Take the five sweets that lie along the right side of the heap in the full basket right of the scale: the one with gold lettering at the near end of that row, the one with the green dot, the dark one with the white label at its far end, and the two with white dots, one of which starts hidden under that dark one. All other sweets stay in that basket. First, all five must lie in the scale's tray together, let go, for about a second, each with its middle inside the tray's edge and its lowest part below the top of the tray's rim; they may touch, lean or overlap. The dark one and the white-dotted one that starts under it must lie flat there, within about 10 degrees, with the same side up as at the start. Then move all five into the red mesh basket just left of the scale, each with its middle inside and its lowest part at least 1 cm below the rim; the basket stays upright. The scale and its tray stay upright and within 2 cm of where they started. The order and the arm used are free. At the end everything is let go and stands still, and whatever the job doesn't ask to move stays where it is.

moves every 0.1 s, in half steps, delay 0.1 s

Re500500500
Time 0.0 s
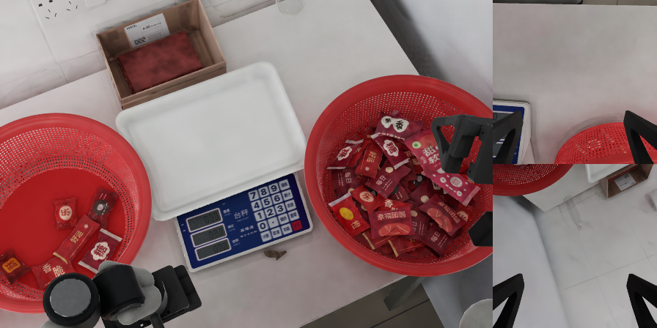C565 R569684348470563572407465491089e642711281 L468762308498600501410499457089e439695230

R500496504499500502500e500500504
R499494508498500505500e499500508
R499492513496502509500e500500511
R499488517494502513500e498500514
R498488523493502515500e498500519
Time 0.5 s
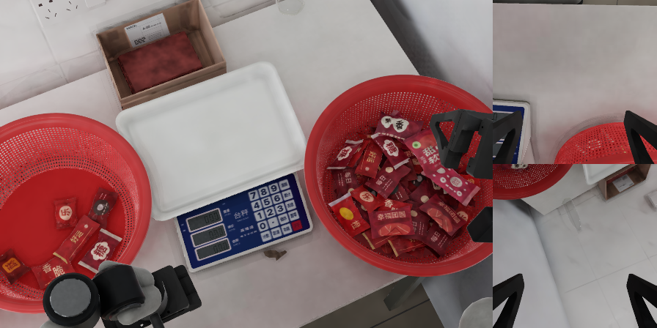C565 R569685349468564569408462493089e642711282 L468762308498600501410499457089e439695230

R497484527493502516500e498498523
R494482528492502518500e497496527
R492480532489502519500e496496529
R491480535488502521500e496494533
R491478540487502523500e496494533
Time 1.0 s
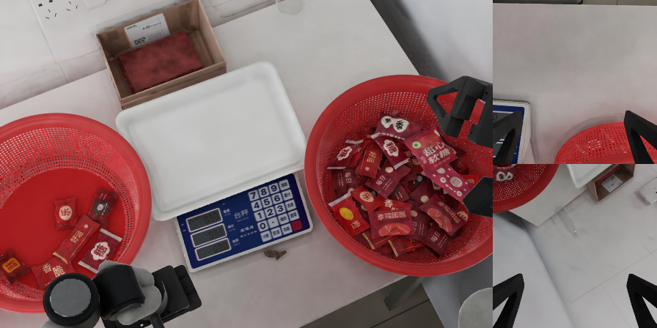C565 R567683356459566563414449498089e641710288 L468762308498600501410499457089e439695230

R486480540486502522500e495492535
R486480542486504522500e494490537
R481480542484504521500e493488539
R480480544481504522500e491486540
R479482546481502522500e490484542
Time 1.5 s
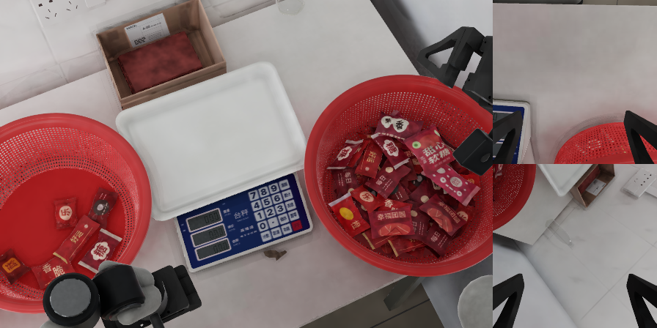C565 R564681365449567555424436508089e640709296 L468762308498600501410499457089e439695230

R477482547481504522500e491482540
R472486547478504521500e488480541
R469488543478504519500e488476541
R468490542477506516500e487474538
R466494542476506513500e487470538
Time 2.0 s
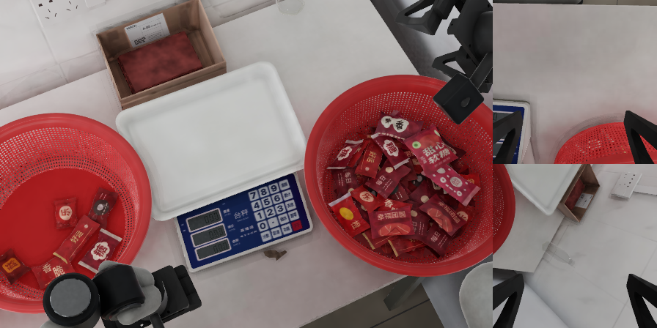C565 R556682378438568540438427527089e637704307 L468762308498600501410499457089e439695230

R465500539475506511500e485468537
R464500536478508510500e485466533
R463504534477510507500e486464531
R463512529476510505500e484462530
R464516526475510502500e484462526
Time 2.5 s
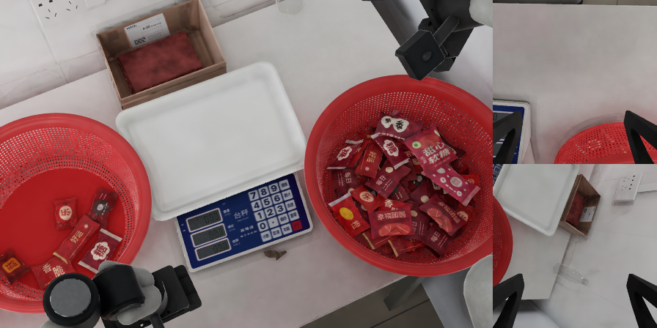C565 R546687386435571526445432549089e633697315 L468762308498600501410499457089e439695230

R467520520476510500500e485460524
R468522516479512497500e485458519
R472528514480512495500e486458516
R479534508479514493500e485458513
R486538507481516489500e486458511
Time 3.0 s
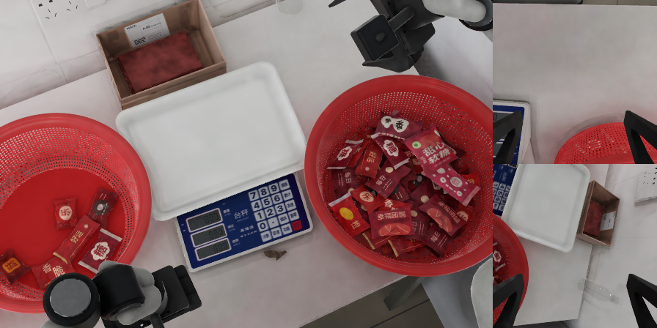C565 R538697389439578514449447568089e629688320 L468762308498600501410499457089e439695230

R490540502482514485500e486456507
R496542498482516485500e487456505
R502540496485516484500e488458501
R510542493489516482500e490460498
R519544493489516480500e491462496
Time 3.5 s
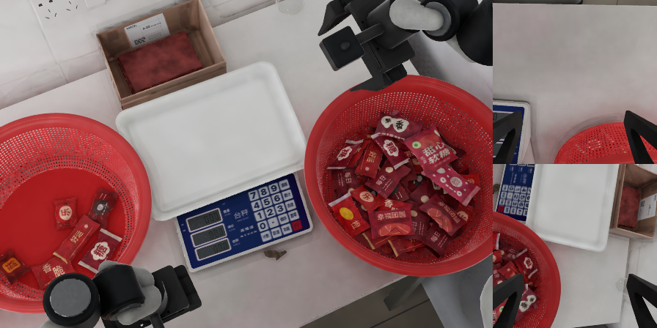C565 R536713387452587505452469582089e626678322 L468762308498600501410499457089e439695230

R525544489491516481500e492462494
R531542490493518481500e493464490
R536540488494518480500e493466490
R544538491495518478500e494466489
R546536490496516479500e494468489
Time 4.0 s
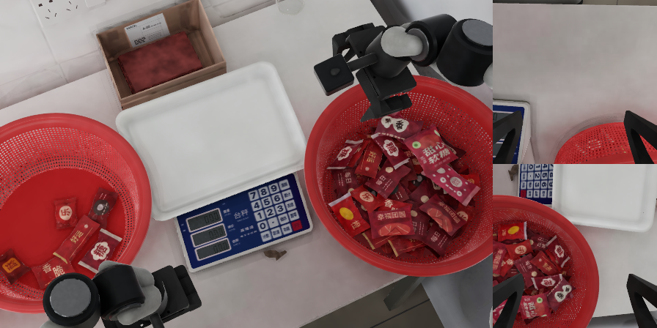C565 R544727382469595501460486590089e625671320 L468762308498600501410499457089e439695230

R546530490498514479500e495472487
R546526490500514480500e497474488
R550524492499514482500e497476488
R548522491499514482500e498478486
R547516493501512483500e499480488
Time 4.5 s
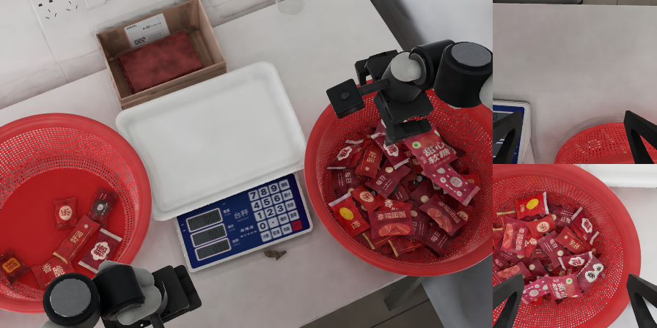C565 R556738377486599498469497595089e624665317 L468762308498600501410499457089e439695230

R542512495502510486500e499482488
R539510496503510488500e500486489
R534508498502508490500e500488491
R528504497501506492500e499490493
R522500501503506493500e500492496
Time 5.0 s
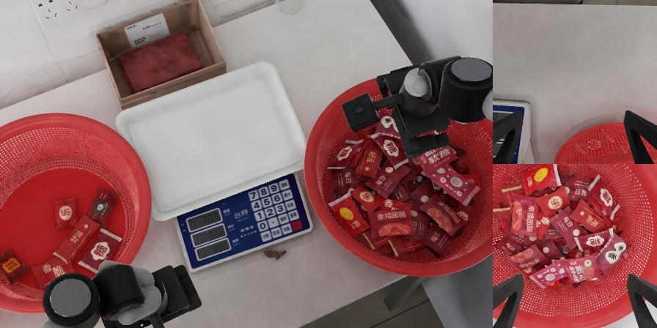C565 R565742374497600498475501597089e623661315 L468762308498600501410499457089e439695230

R514498504502504495500e499496497
R506498505e499496497
R503496503
R501496503
hold
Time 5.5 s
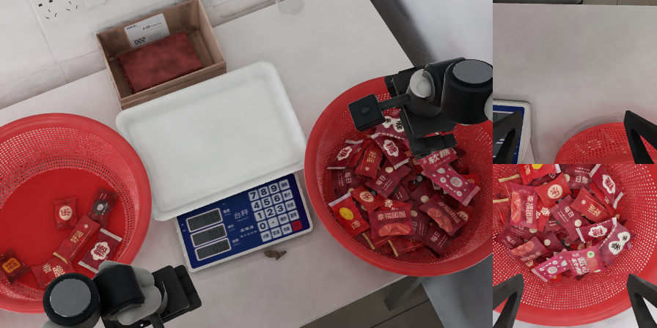C565 R568743375500600499478501597089e623660314 L468762308498600501410499457089e439695230

hold
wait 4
R502502501499502502500e501500498
R499508502500506504500e500502500
R497516501499510508500e499504502
R497524503497516512500e498506505
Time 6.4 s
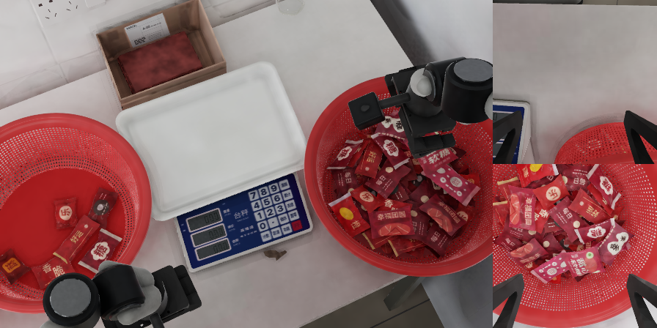C565 R567743375498600499480500598089e623660315 L468762308498600501410499457089e439695230

R498532505495522515500e495508506
R498538505493528515500e493510510
R499542506493532515500e492512512
R500542509495536515500e492512512
R507544510495542515500e493512510
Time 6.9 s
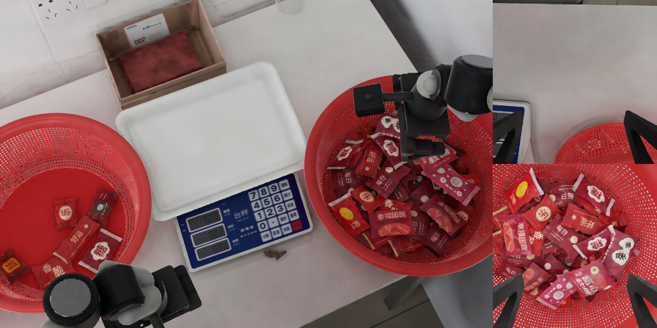C565 R567750377485599498503503600089e622662316 L468762308498600501410499457089e439695230

R513544515496546514500e492512512
R519544517496546509500e491514511
R526542516496548505500e490514513
R529540513497550503500e491514511
R534540511496548500500e491514511
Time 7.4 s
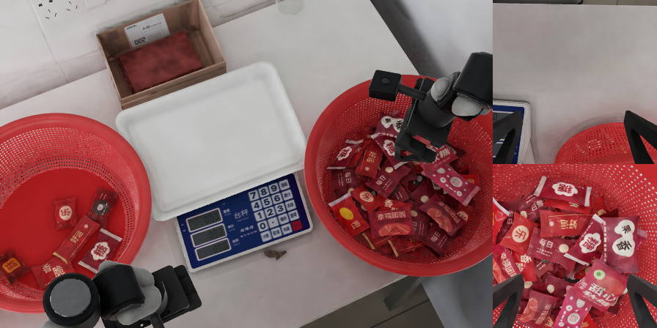C565 R571760381476597504543507590089e620665319 L468762308498600501410499457089e439695230

R538538508495546498500e491514511
R539534507495544496500e491514509
R538530504494542493500e491512509
R538528499494536493500e492512507
R534524498494530493500e495510506
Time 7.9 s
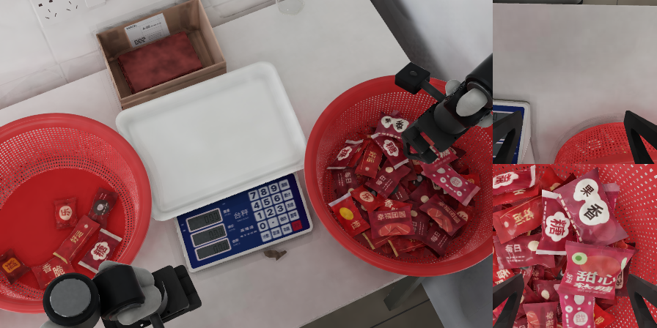C565 R581768383481598509575508566089e618668321 L468762308498600501410499457089e439695230

R528520497496524494500e496508505
R521514498495518496500e496506505
R510508498496512498500e498504504
R504504500e499502502
hold
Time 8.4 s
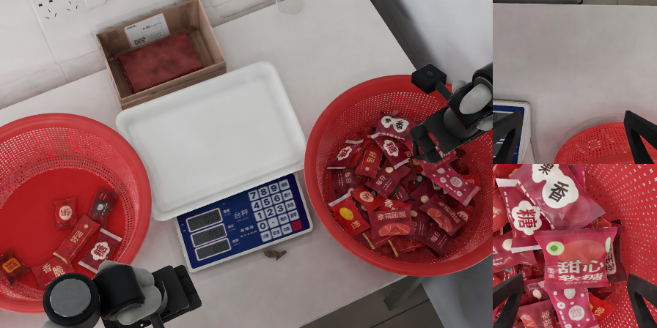C565 R586771383487599508585507552089e617669322 L468762308498600501410499457089e439695230

hold
hold
hold
R497522503500500500485
R490542507500500500485
R485550509502498501492
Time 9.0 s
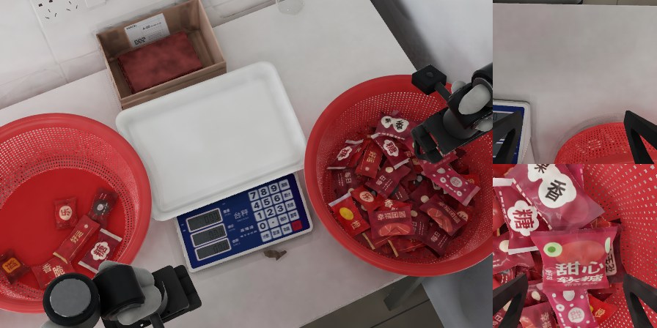C565 R586774383487599507585507551078e616670323 L468762308498600501410499457089e439695230

R483546512
R488524512
R493508506
R495496506502500501479
R497496507502500501479
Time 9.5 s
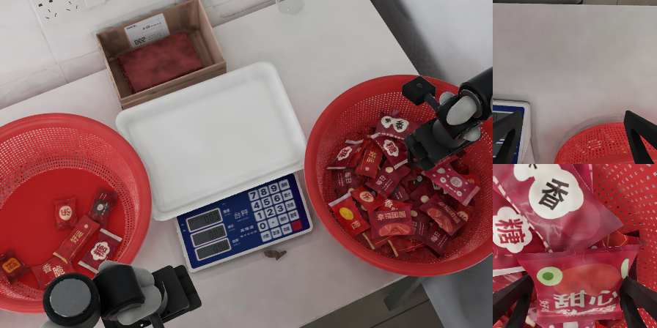C565 R585782383487599507585507552069e614675326 L468762308498600501410499457089e439695230

R497496507502500501489
R497496507502500501495
R498496505502500501495
R498498504502500501495
R499498502502500501505
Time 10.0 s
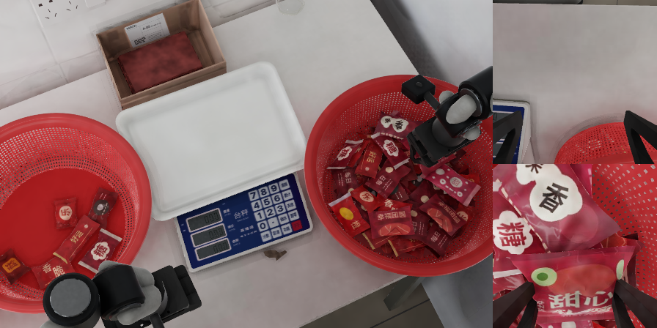C565 R584781384487599507585507552058e613675326 L468762308498600501410499457089e439695230

hold
hold
hold
R498480499500498500500
R497460497501496498500
R472438498502480495500
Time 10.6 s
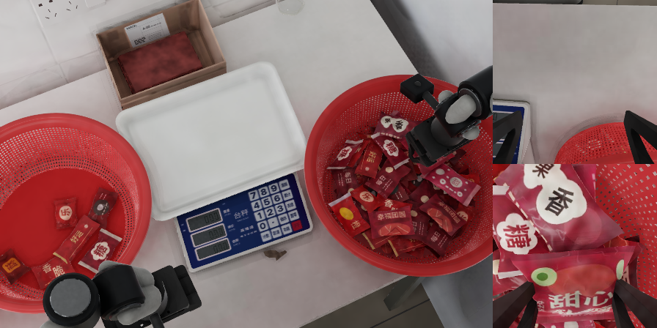C565 R583780384486599508584507553058e613674326 L468762308498600501410499457089e439695230

R450432499503466493500
R417428500503454493500
R396424497501446492500
R385430496502438490500
R383438497503436488500
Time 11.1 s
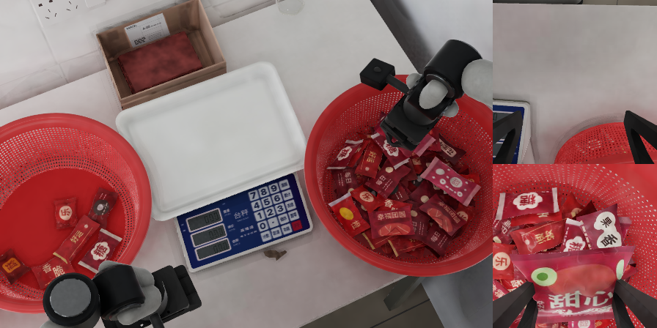C565 R570764385490599509565500576057e610667326 L468762308498600501410499457089e439695230

R378460493501432487500
R372476492501428487500
R369492493501426487500
R368498500500426489500
R376512499500432489500
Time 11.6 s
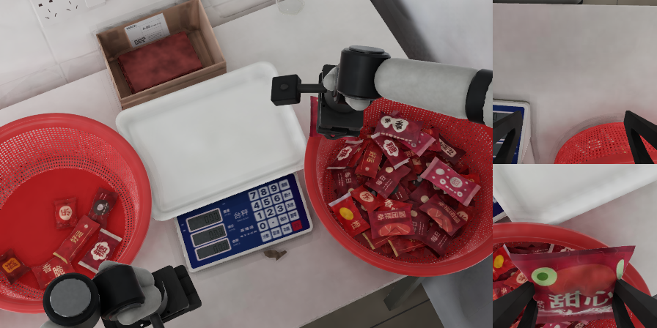C565 R539754386495600507509493599057e592662330 L468762308498600501410499457089e439695230

R383524496500436489500
R422548493497458492500
R455568493496478494500
R491568491495494496500
R502554495
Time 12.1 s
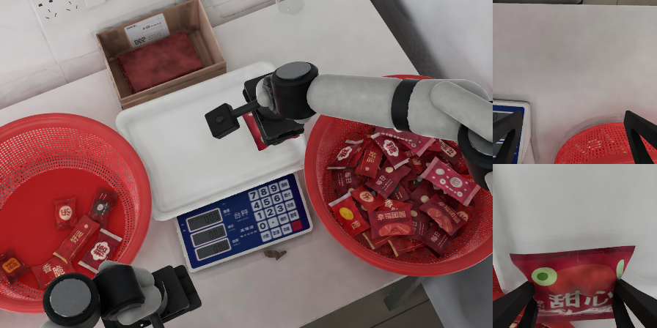C565 R514762386498600506464494593057e573668333 L468762308498600501410499457089e439695230

R505528498
R505510502
R503504499501498498514
R503504499501498498514
R503504499500500500510
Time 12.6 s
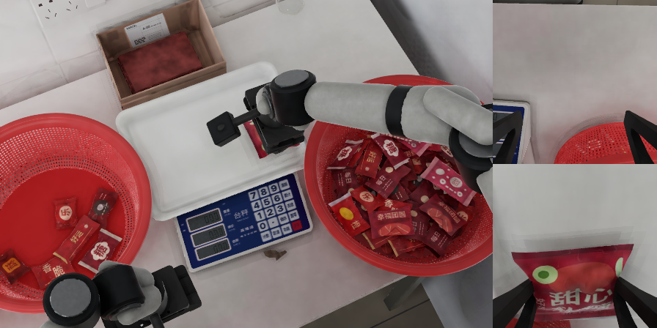C565 R514767386499600505464495593065e572671334 L468762308498600501410499457089e439695230

hold
hold
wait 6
R503478499
R504456500
R534432507502512505481
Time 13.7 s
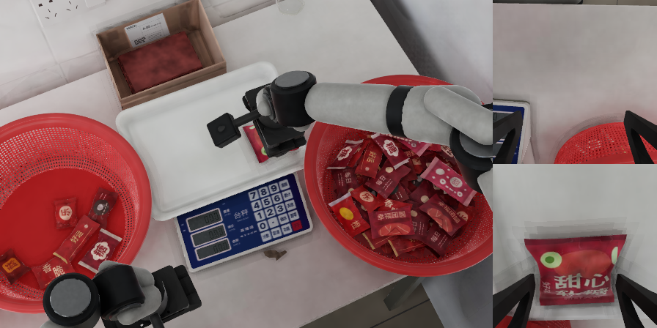C565 R514766385498600505464495593070e574670333 L468762308498600501410499457089e439695230

R562424513502524510481
R607448524502540514489
R631472531503548519500
R641496524499550522500
R639506519496550523500
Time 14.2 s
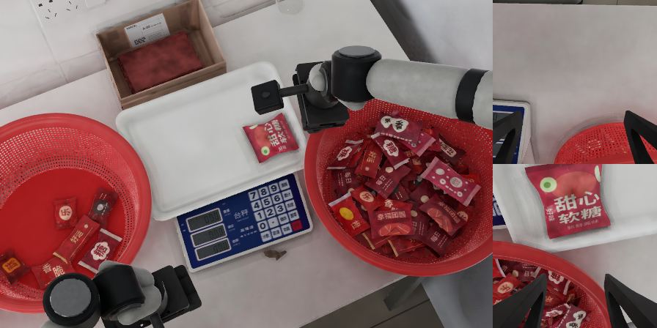C565 R533754388487599508489491599050e591661329 L468762308498600501410499457089e439695230

R633522516495544522500
R624530517495540520500
R617546513494534517500
R611554513494530517500
R594556512494524513500
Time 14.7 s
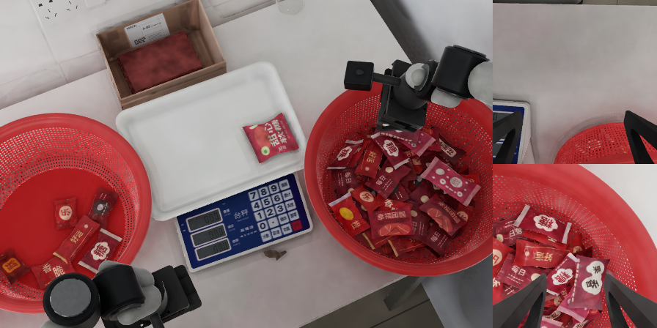C565 R564761392473596510524496597050e610664324 L468762308498600501410499457089e439695230

R577554509496520509500
R540544505498512505500
R512538503
R498518504
R494504504
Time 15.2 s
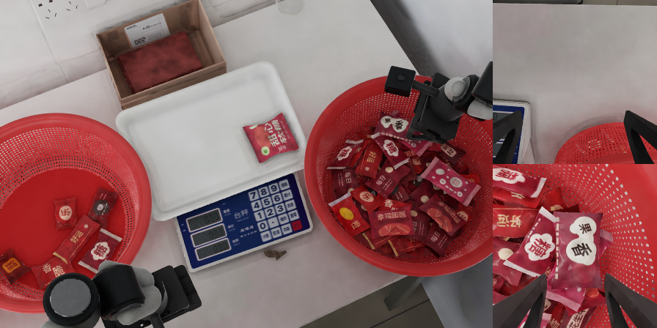C565 R577773393469595511536500593050e615669323 L468762308498600501410499457089e439695230

R498498505
R498496505
R497498503
R497498503
hold
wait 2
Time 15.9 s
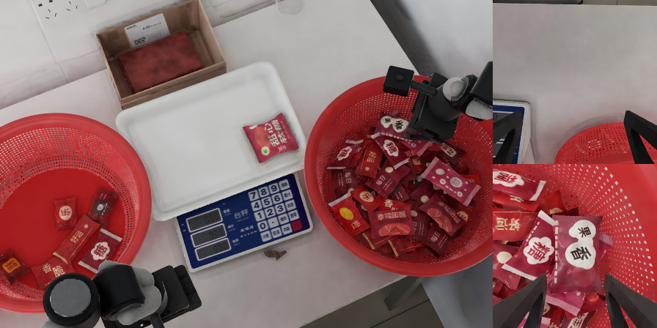C565 R577773393469594512536500593050e615670323 L468762308498600501410499457089e439695230

hold
R497516503499500497500
R493532506497502492500
R490542502495502491500
R489540500495502491500
R497524501498502495500
R502508501
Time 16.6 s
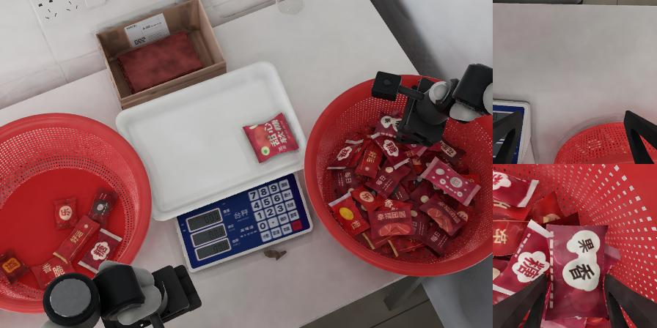C565 R574780394473596510537501593050e611674327 L468762308498600501410499457089e439695230

R506500501501502498484
R507498503501502498484
R504500500499502497491
R503500499
R504498500
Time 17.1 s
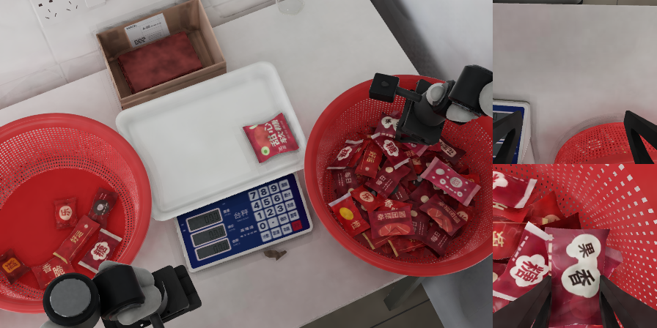C565 R574781394474596510537501593038e610675327 L468762308498600501410499457089e439695230

R504500500
R503500499500500500506
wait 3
R509484495
R519468491
R510438493500496500500
R492416494500494500500
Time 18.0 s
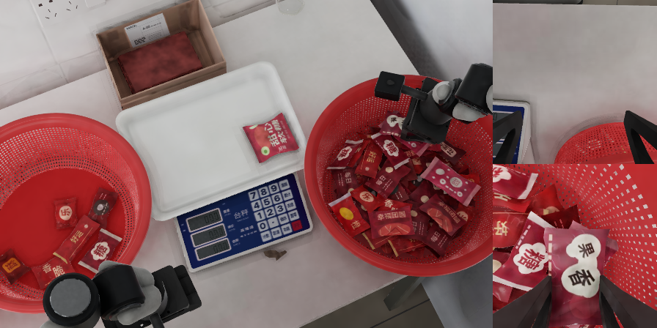C565 R577777393474596510537500593038e611672326 L468762308498600501410499457089e439695230

R451394497502486501500
R427386498504480502500
R391418494503468503500
R368454491503460503500
R350488483501456503500
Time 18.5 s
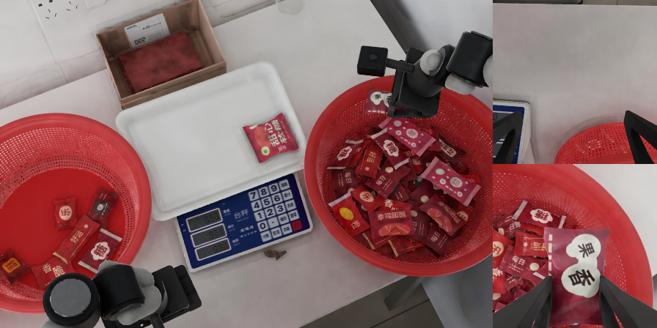C565 R562755393472596507522499598038e610661323 L468762308498600501410499457089e439695230

R345498485502456505500
R343500488503458508500
R352506488501460507500
R352520482502462505500
R350522483501464507500
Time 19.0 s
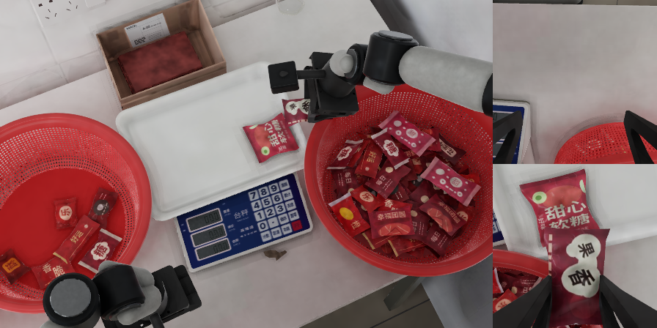C565 R530754391468595500491497600038e595665330 L468762308498600501410499457089e439695230

R350526478501466507500
R355528481501470507500
R382540480500476504500
R406548480500480504500
R450550484498488504500
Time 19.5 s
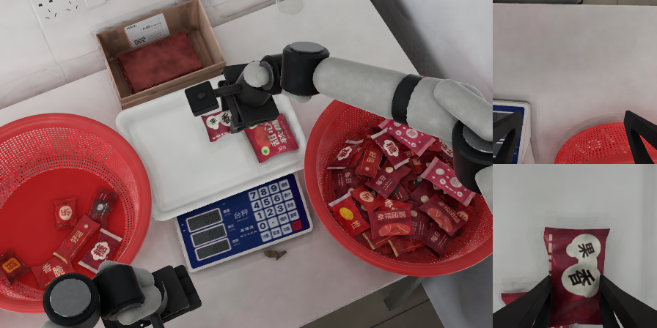C565 R496760389465593495466493594038e573675335 L468762308498600501410499457089e439695230

R482548492
R499528497
R496510498
R493498497500498500514
R493496497500498500514
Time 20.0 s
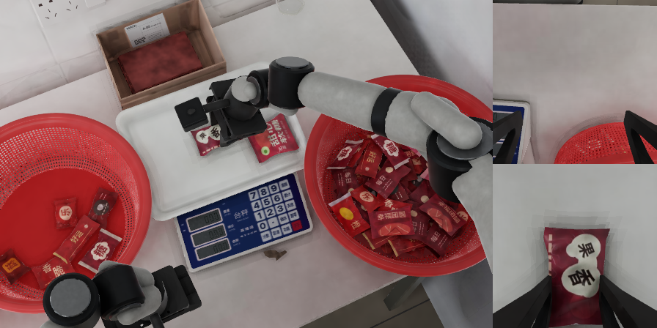C565 R491769387465593492462494592040e567682335 L468762308498600501410499457089e439695230

R494496499501498503510
R496496500
R496498500
hold
hold
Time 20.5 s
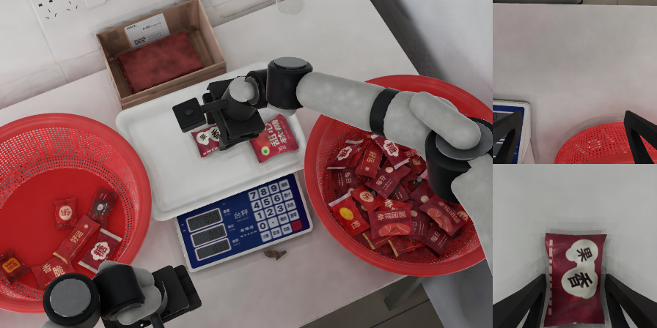C565 R490769387464593492462493592051e567681335 L468762308498600501410499457089e439695230

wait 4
R506474501499502497500
R511450500499504497500
R559442505497522497500
R609454507494538493500
R652472518494552489500
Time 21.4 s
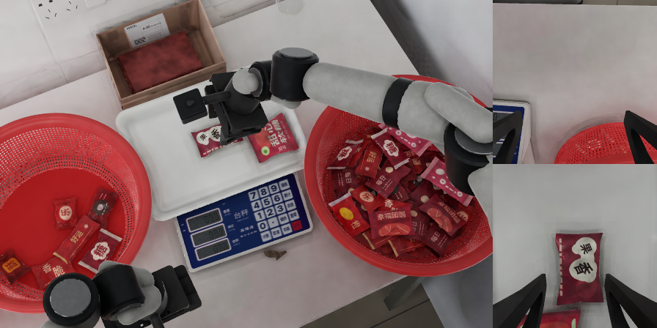C565 R494759385463593492468496595051e573675335 L468762308498600501410499457089e439695230

R660476520494556489500
R651476511493556490500
R649480510493558490500
R651496507493562492500
R653510506492566494500
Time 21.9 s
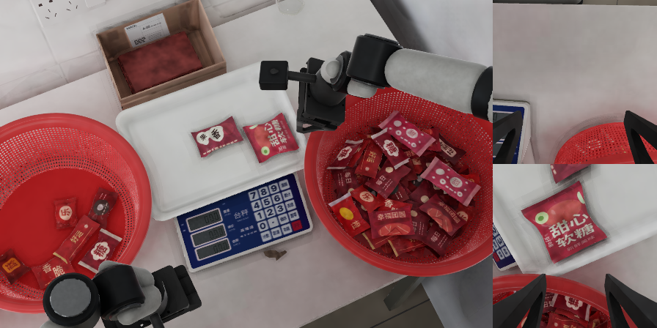C565 R530754388468595503516502599051e595666331 L468762308498600501410499457089e439695230

R652530503492560494500
R649546500494550495500
R646556493493544497500
R641558494494542499500
R618556496496534500500
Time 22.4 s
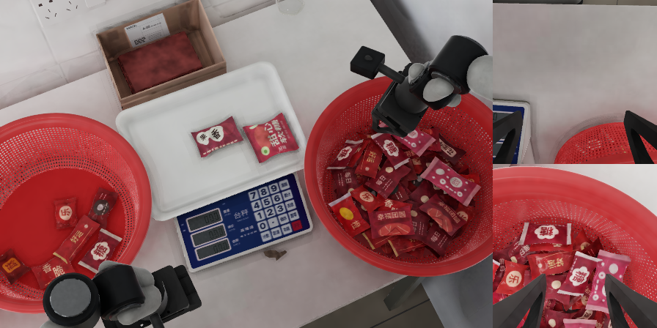C565 R562760390474596512555505583051e610665325 L468762308498600501410499457089e439695230

R603554496496528498500
R562552495496518498500
R529548493498510499500
R505530494
R501514494
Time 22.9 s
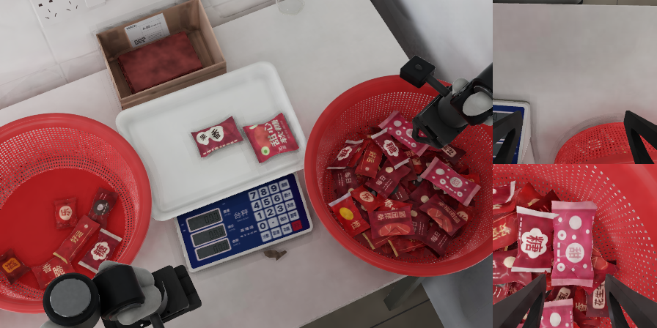C565 R582772390476596515571506570051e617669322 L468762308498600501410499457089e439695230

R503504497
R503504499
R503504499
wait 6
R497514503
R490526507
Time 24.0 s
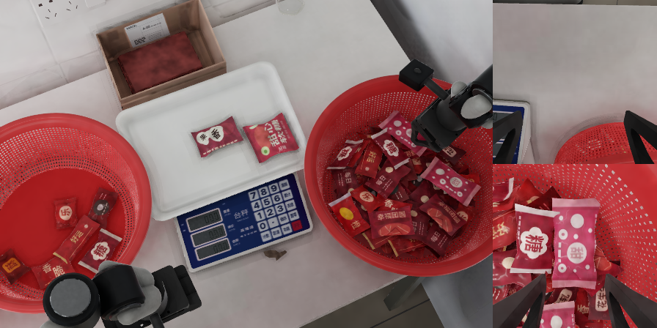C565 R582773390476596515572507569051e616670323 L468762308498600501410499457089e439695230

R484538506
R479538508
R482532511
R485530509
R490516507
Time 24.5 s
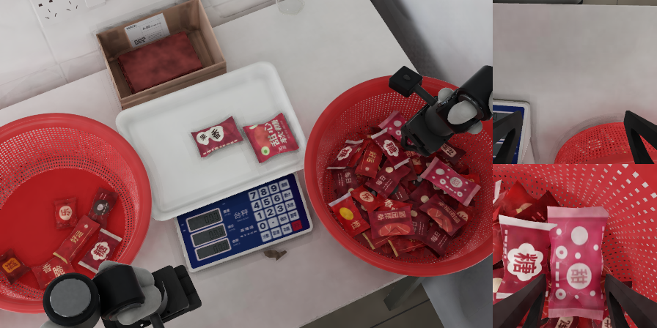C565 R579782391476596515572507569051e613675326 L468762308498600501410499457089e439695230

R494506504
R498502499497500501480
R498502499497500501480
R495502498499498502489
R493502497499498502495
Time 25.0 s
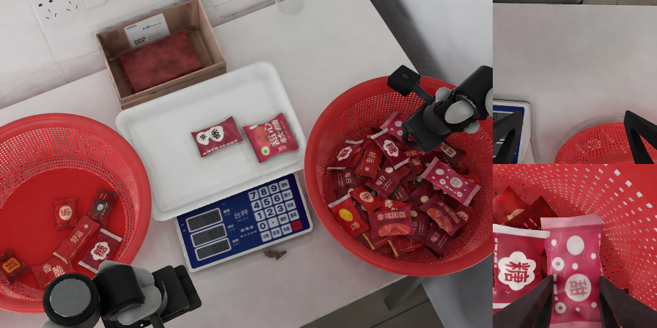C565 R579783393477596516572506569036e612677327 L468762308498600501410499457089e439695230

R495502496
R497502497
R497502497497500501506
R497502497
R497502497
hold
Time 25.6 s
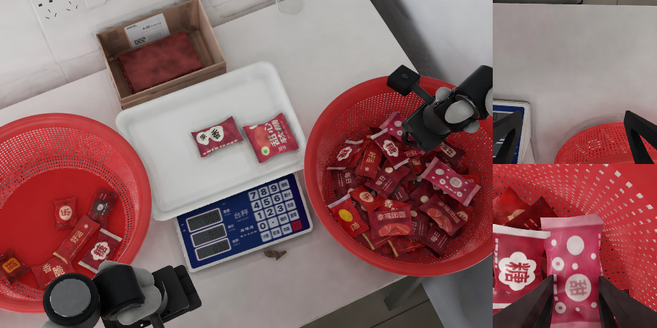C565 R579783393476596515572507569035e612676327 L468762308498600501410499457089e439695230

hold
R504482495
R509464491500498500500
R490440489501490498500
R475420497503484497500
R439404499503474497500
R417398493503468499500
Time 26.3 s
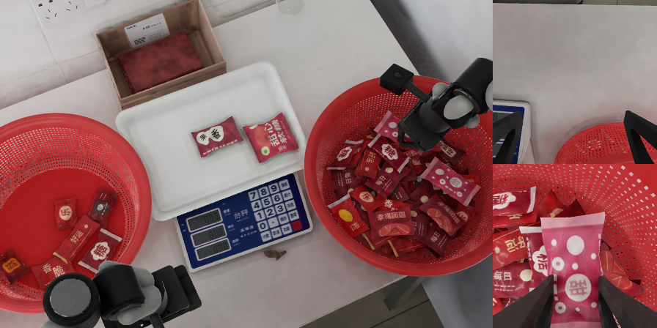C565 R573773388475596510565509575035e612671325 L468762308498600501410499457089e439695230

R399408491503460499500
R391418488503456499500
R380446483502450501500
R372464482503446503500
R368486482501446507500
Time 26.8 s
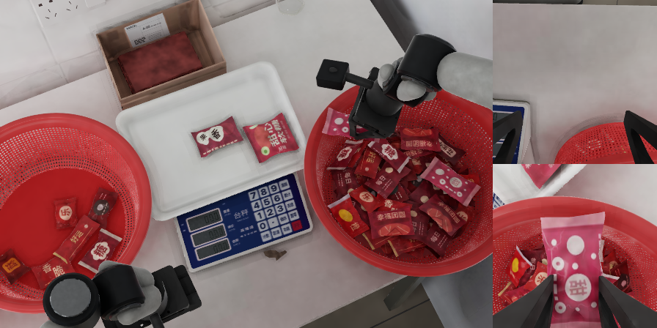C565 R546756383474596498532511594035e604663327 L468762308498600501410499457089e439695230

R365494483502448510500
R366502486505454509500
R366512481503456508500
R369518478502460510500
R376518479502464510500
